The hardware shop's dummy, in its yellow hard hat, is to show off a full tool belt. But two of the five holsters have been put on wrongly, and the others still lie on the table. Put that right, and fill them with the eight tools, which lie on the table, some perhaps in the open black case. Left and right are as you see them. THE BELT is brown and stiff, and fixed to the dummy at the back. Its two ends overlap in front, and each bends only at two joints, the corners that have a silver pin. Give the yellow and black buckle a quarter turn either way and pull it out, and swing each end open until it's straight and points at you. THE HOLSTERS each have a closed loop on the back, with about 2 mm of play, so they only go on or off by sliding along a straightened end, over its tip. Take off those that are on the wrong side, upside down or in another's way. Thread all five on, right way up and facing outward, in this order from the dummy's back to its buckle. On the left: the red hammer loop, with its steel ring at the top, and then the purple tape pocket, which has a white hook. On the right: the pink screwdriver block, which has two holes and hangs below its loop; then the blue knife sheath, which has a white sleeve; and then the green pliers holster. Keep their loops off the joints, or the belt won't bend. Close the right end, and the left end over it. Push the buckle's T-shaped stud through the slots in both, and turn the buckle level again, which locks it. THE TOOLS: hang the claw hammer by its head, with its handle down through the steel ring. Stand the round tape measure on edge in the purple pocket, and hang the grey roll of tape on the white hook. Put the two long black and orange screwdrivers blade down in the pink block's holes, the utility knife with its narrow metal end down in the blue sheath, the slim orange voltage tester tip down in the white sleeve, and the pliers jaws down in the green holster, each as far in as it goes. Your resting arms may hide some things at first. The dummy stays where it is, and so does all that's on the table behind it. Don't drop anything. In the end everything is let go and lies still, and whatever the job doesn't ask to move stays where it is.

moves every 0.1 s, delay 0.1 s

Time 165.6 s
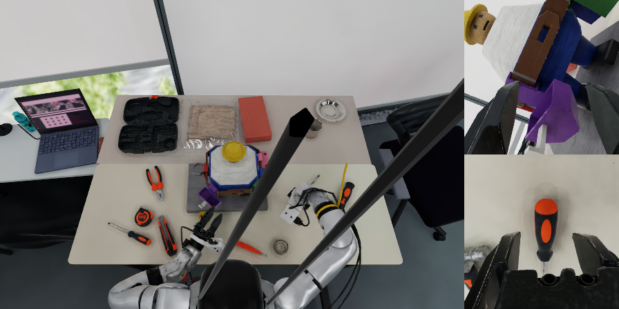C561 R565731332514598517424500565046e572667286 L493710318551490586540591487050e433701255

L487512495489491480500
L487512496490491480500
L487513496490491480500
L488513497491491480500
L489513498491491480500
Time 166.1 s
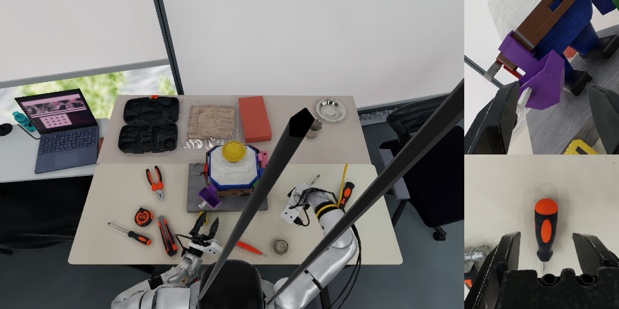C561 R565731332514598517424500565046e572667286 L488715316536489593566573483050e435704249

L490513499490491480500
L490514499490491480500
L490514499490490481500e512510486
L491514499489490481500e513510486
L492513500489489482500
